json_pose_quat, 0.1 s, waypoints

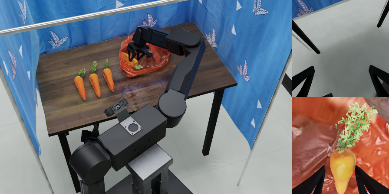R 598 -399 38, 3 37 -93, 6 93 37, 52. L 494 -43 -226, 64 -55 -53, -71 -69 -13, 99. Base. Camera -553 495 1400, 50 -42 -76, -65 -76 0
{"right": {"position": [0.598, -0.399, 0.038], "rotation": [0.011, 0.033, 0.982, 0.188], "gripper": 0.052}, "left": {"position": [0.494, -0.043, -0.226], "rotation": [0.134, 0.794, -0.367, 0.466], "gripper": 0.099}, "base": [0.000, 0.000, 0.000]}

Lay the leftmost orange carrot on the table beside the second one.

{"right": {"position": [0.598, -0.398, 0.034], "rotation": [0.013, 0.026, 0.982, 0.187], "gripper": 0.053}, "left": {"position": [0.494, -0.043, -0.225], "rotation": [0.133, 0.796, -0.363, 0.466]}}
